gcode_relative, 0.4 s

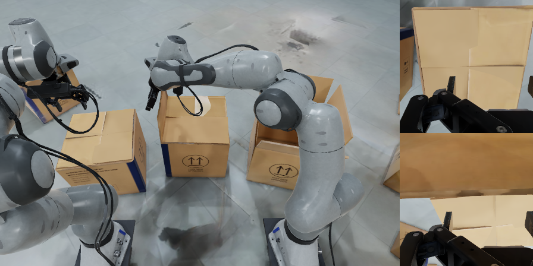R 508 219 469, 1 44 -90, -100 4 1, 88. L 374 476 565, 1 0 -100, -11 99 0, 88. Camera -296 0 1214, 64 -1 -77, -2 -100 0

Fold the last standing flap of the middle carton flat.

T1 G91 G1 X4.7 Y-47.6 Z-21.9 A-6.4 B0.5 C0.1 S87.6
